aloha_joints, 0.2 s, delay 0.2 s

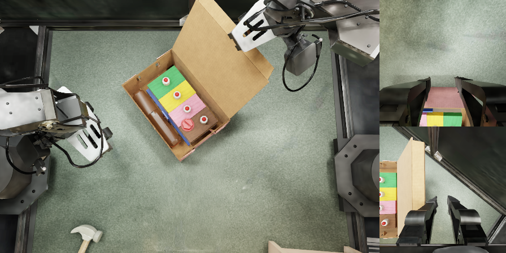R joints -35 5 1 -16 63 -157, 307 -114 215, 37 16 -91, 61 -79 11, 16. L joints 16 -13 34 2 69 159, 92 201 136, 0 -1 -100, 77 63 -1, 33. Camera -1 2 712, 18 1 -98, 1 -100 0
[0.285, -0.220, 0.588, 0.031, 1.208, 2.768, 0.56, -0.608, 0.093, 0.026, -0.280, 1.108, -2.735, 0.27]

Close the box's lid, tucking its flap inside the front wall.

[0.285, -0.220, 0.588, 0.031, 1.208, 2.768, 0.56, -0.658, 0.089, 0.094, 0.017, 1.017, -2.841, 0.27]
